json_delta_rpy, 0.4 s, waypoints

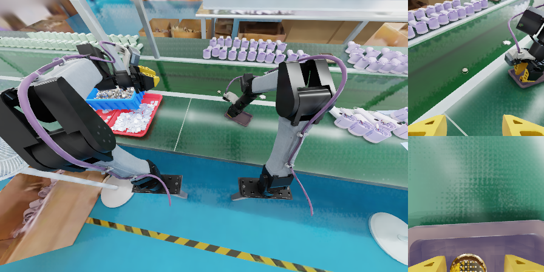R 418 -125 18, 23 32 -92, 82 -58 0, 34. L 361 229 288, 56 -79 -25, -82 -57 -2, 33. Camera -77 4 573, 50 5 -86, 4 -100 -3

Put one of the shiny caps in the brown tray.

{"right": {"position": {"x": 6.4, "y": -0.7, "z": 28.4}, "rotation": {"roll": -0.4, "pitch": -0.2, "yaw": -1.3}, "grip": 0.36}, "left": {"position": {"x": 0.1, "y": -0.1, "z": 0.3}, "rotation": {"roll": 0.0, "pitch": -0.1, "yaw": 0.0}}}
